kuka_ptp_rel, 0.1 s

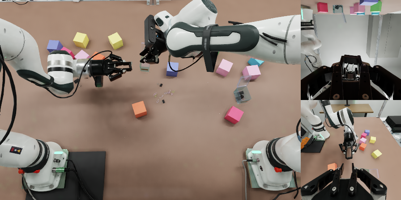R joints 25 12 29 -116 41 151 -72, 387 55 279, -3 62 -79, 100 3 -1, 33. L joints -12 17 -9 -145 -110 101 -17, 384 126 206, 5 -100 -2, 100 5 0, 30. Camera -95 17 1036, 35 1 -94, 0 -100 -1

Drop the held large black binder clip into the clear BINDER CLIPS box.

R: PTP_REL {A1 -0.01, A2 -0.07, A3 -0.01, A4 -0.10, A5 0.13, A6 0.08, A7 -0.07}
R: GRIP(32.8)
L: GRIP(0.0)
